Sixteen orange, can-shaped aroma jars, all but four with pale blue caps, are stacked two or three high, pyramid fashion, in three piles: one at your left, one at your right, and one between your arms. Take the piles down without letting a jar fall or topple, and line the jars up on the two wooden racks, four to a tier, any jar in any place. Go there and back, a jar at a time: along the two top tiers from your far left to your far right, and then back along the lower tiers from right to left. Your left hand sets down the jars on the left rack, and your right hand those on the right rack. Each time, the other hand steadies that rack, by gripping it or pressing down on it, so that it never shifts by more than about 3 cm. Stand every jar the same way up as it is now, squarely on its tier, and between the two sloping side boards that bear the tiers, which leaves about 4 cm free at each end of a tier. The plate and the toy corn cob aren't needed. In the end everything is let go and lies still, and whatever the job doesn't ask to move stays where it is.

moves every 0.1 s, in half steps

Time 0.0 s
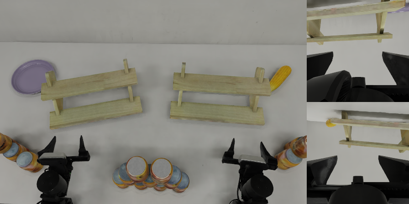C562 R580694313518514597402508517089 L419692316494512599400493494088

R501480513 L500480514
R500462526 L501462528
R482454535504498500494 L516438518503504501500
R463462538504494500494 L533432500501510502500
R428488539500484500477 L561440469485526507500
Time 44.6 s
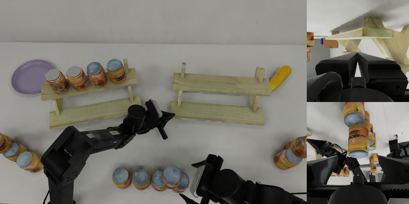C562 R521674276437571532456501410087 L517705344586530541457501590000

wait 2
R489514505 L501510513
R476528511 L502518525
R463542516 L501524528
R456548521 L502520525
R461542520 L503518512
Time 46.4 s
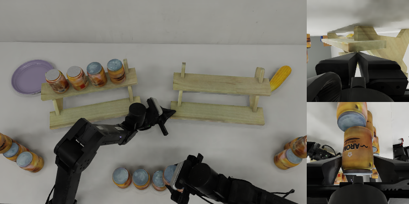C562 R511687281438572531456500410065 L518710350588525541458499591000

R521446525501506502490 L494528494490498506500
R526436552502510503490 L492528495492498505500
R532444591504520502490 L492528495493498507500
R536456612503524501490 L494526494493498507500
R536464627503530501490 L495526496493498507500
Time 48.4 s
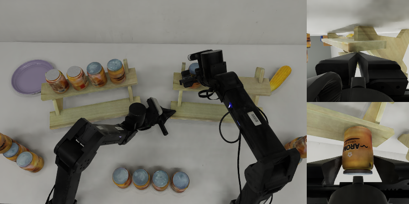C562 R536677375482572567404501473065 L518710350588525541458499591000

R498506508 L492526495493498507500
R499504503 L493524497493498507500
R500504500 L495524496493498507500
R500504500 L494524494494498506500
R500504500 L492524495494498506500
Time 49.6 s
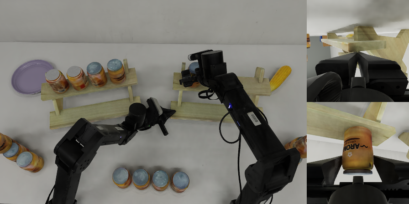C562 R536677375481571568404501473065 L518710350587525541458499591000

L494524494493500507500
L494526494494498506500
L496524493494500506500
L495524496494500506500
R500502500497500499514 L494526494493500507500
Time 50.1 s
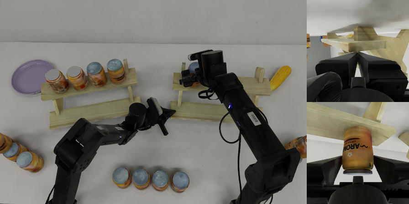C562 R536677376481571568404501473066 L518710350588526541458499591000

R500502500497500499514 L494524494494498506500
R500502500500500500510 L494524494494498506500
R500496500 L495524496494498506500
R498490501 L495524496493500507500
R499488503 L495524496493500507500
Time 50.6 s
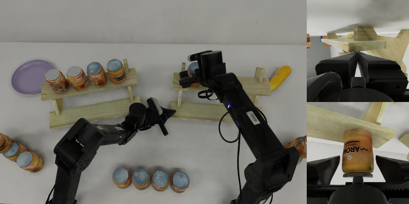C562 R536679375482572567404501473077 L518710350587526541458499591000

R501470494 L494524494494498506500
R504452483 L492524495494498506500
R505440466 L495524496494498506500
R504444455 L495524496494500506500
R502482421494494499500 L493524497494500506500
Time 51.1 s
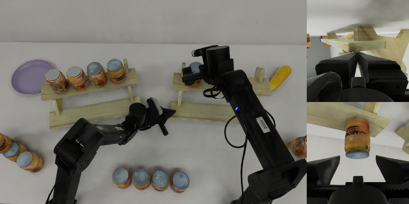C562 R537666369481570568404501472077 L518710350587526541458499591000

R496514393496486498500 L494524494494500506500
R490534376497476499505 L496524493494500506500
R486540374501470502505 L494524494494498506500
R485542372503464501506 L495524496494498506500
R483542373503460501500 L495524496494498506500
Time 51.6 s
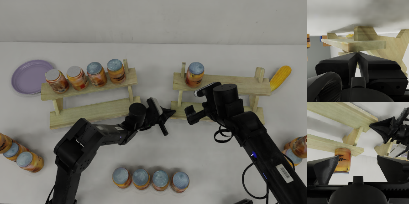C562 R535674341470572562410500456083 L518710350587525541458499591000

R482542371503458501505 L495524496494500506500
R483544369503456501500 L495524496494500506500
R484544368503456501500 L494524494494498506500
R485546365500456500500 L494524494494498506500
R487548364499460498500 L493524497493498507500
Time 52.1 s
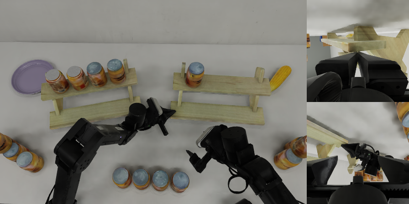C562 R532685309450570550430501429087 L518710350588525541458499591000

R486548362499462498500 L495524496493500507500
R491548371497470499500 L494526494493500507500
R496546382497478499500 L494524494494498506500
R500536410496488498500 L495524496494498506500
R504528436 L493524497494498506500
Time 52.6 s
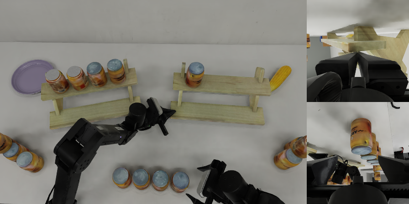C562 R528695276437570534453501412087 L518710350587526541458499591000

R505516471 L494524494494500506500
R510506496500508500500 L495524496494500506500
R505500504 L495524496494500506500
R503502501 L494524494494500506500
R503502501 L494524494494498506500
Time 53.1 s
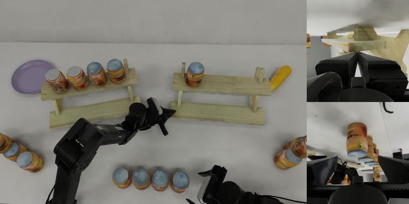C562 R529696274438571535452501412087 L518710350588526541458499591000

L494524494494498506500
L495524496494498506500
L495524496494500506500
L495524496494498506500
L494524494494500506500
L495524496494498506500
L495524496494498506500
L495524496494498506500
R490514506 L495524496494498506500
R480530513 L493524497494498506500
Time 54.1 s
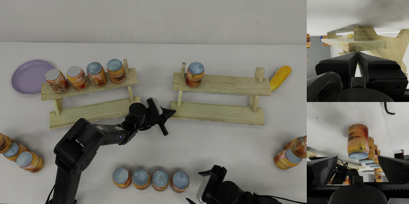C562 R529699275440571536450501413087 L518710350588525541458499591000

R462540519 L495524496494498506500
R453544523 L495524496494498506500
R455536522 L495524496494498506500
R460526519502498506500 L493524497494498506500
R468516513502498506500 L495524496494498506500
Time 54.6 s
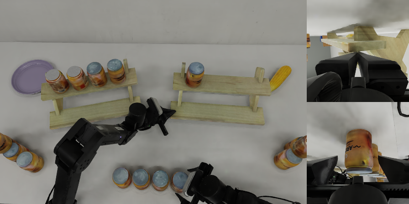C562 R521710280441572536450501414087 L518710350588525541458499591000

R476510511 L495524496494498506500
R485502507502498503460 L495524496494498506500
R492498503501498502460 L495524496494498506500
R496496500501498502472 L493524497494498506500
R496496500501498502481 L495524496494498506500
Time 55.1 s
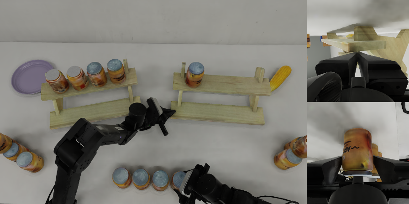C562 R519711280440571535450501413064 L518710350588525541458499591000

R496496500501498502481 L495524496494498506500
R496496500501498502481 L495524496494498506500
R502478499 L495524496494498506500
R507460500 L495524496494498506500
R522436524501502502490 L495524496494498506500
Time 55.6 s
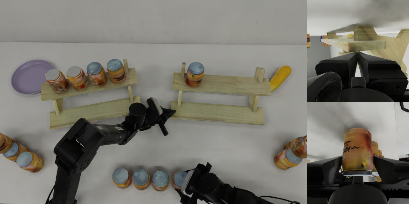C562 R520708280440572535450501413064 L518710350588525541458499591000

R534424550501506502490 L495524496494498506500
R544426581501508502490 L493524497494498506500
R549436599501508502490 L493524497494498506500
R547442608504506502490 L495524496494498506500
R545442611504506502490 L495524496494498506500
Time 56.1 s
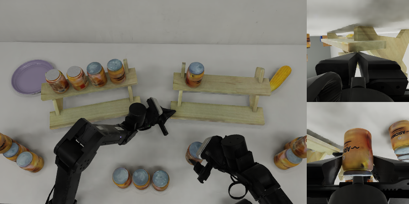C562 R534692304447573543438501422064 L518710350588525541458499591000

R544442614505510504490 L495524496494498506500
R546442613503512505490 L495524496494498506500
R546442613503514505490 L495524496494498506500
R544442614502516503490 L495524496493498507500
R544442614502516503490 L495524496494498506500
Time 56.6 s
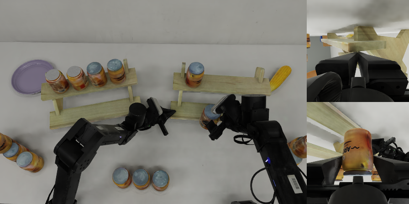C562 R547679334454573551426501433064 L518710350588526541458499591000

R547442615502516503490 L493524497494498506500
R546446613500514504490 L495524496494498506500
R544450610500514504490 L495524496494498506500
R527464602500510504490 L493524497494498506500
R514474596500508504490 L493524497494498506500
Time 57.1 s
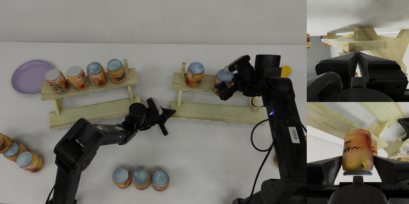C562 R558668362461572558418502442064 L518710350588526541458499591000

R488502579498506504490 L495524496494498506500
R473524565498506504490 L495524496494498506500
R472538542 L495524496494498506500
R481538526 L495524496494498506500
R492526514 L495524496494498506500
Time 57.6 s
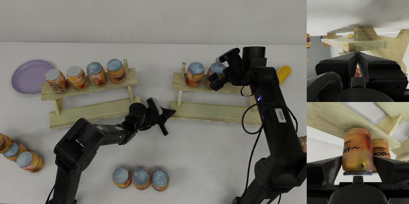C562 R555677372463574557416500445064 L518710350588525541458499591000

R496516512 L495524496494498506500
R494502509507500503490 L495524496494498506500
R495502503 L495524496494498506500
R497502502 L495524496494498506500
R497502502 L495524496494498506500
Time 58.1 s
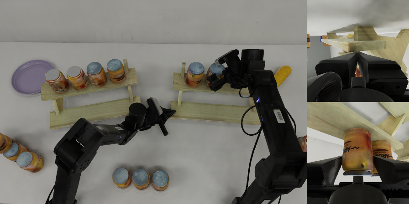C562 R555678374463572559416501446064 L518710350588525541458499591000

R497502502 L493524497494498506500
R497502502 L495524496494498506500
L495524496494500506500
L495524496494498506500
L494524494494498506500
L495524496494498506500
L495524496493500507500
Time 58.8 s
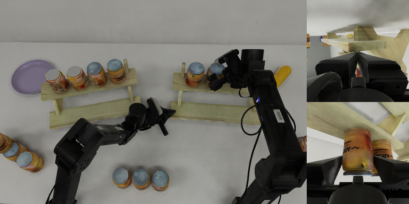C562 R554678374462571559416501446064 L518710350588525541458499591000

L494524494493500507500
L494526494494498506500
L493524497494498506500
L495524496494498506500
L494524494493500507500
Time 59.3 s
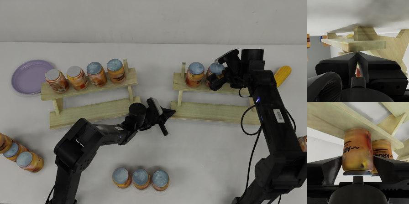C562 R554678374462571559416501446064 L518710350587525541458499591000

R499500498498498501514 L495524496494498506500
R499500498498498501514 L494524494494500506500
R501500497497500499511 L495524496494498506500
R503504498 L494524494494500506500
R503504498 L495524496494498506500
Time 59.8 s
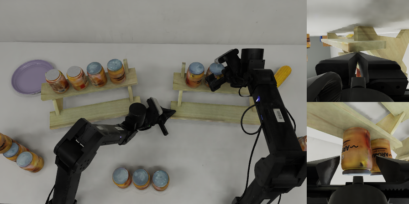C562 R554677374461571558417500445077 L518710350587526541458499591000

R503504498 L495524496494500506500
L495524496494498506500
R506478494 L494524494494498506500
R509454487 L495524496494498506500
R514432470 L495524496494500506500
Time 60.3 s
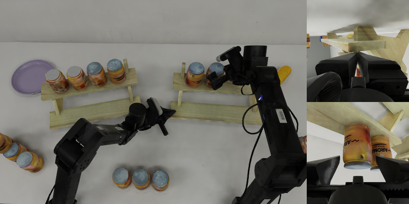C562 R555672372462572558416500445077 L518710350587525541458499591000

R516422454500498500500 L494524494493500507500
R504442424500492500500 L494524494493500507500
R492472401498488501500 L494524494494498506500
R467508386498484501505 L494524494494498506500
R452526384501480502505 L495524496494498506500
